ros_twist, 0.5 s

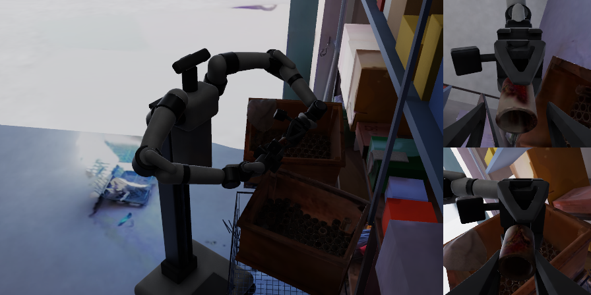R 412 52 1192, -1 99 15, 90 7 -42, 30. L 420 78 1197, -1 -99 -14, -42 13 -90, 56. Base. Camera 1075 -1150 2114, -51 65 -56, 79 61 0

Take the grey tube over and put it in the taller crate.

right_twist: {linear: {x: 0.000, y: 0.000, z: 0.001}, angular: {x: 0.00, y: 0.00, z: 0.00}}
right_gripper: {position: 0.018}
left_twist: {linear: {x: -0.002, y: -0.005, z: -0.001}, angular: {x: 0.00, y: -0.01, z: -0.01}}
left_gripper: {position: 0.018}
cmd_vel: {linear: {x: 0.000, y: 0.000}, angular: {z: 0.000}}
